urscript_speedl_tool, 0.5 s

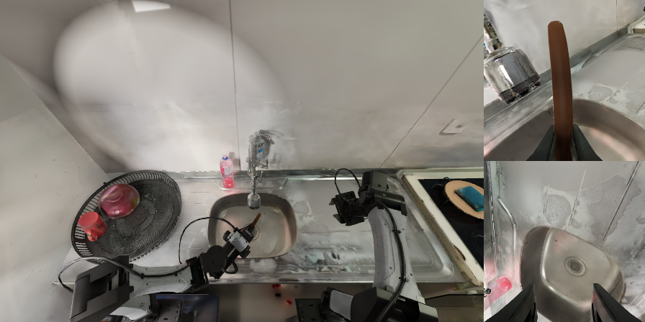R 318 671 346, -19 89 42, 22 46 -86, 39. L 8 692 289, 64 9 76, 74 21 -64, 11. Camera 1013, -3 75 66, 100 3 0

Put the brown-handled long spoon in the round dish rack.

speedl(in_tool([0.122, -0.009, 0.015, 0.12, 0.21, 0.24]), a=5) # right
rq_move(151) # right
speedl(in_tool([-0.038, -0.122, -0.053, 0.34, -0.20, -0.24]), a=5) # left
rq_move(255) # left
